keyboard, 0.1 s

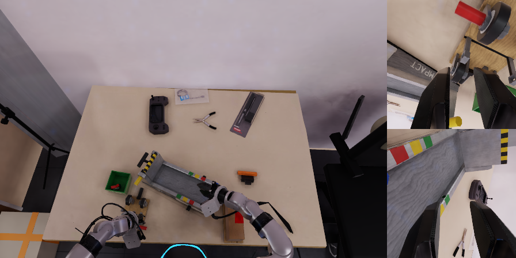R 24 953 262, -73 54 41, -35 -82 46, 30. L -219 997 159, 15 94 31, -97 20 -16, 24. Camera 1099, 0 88 48, 100 1 0

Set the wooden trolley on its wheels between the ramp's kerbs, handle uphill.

L> f2 s1 i2 e3 j2
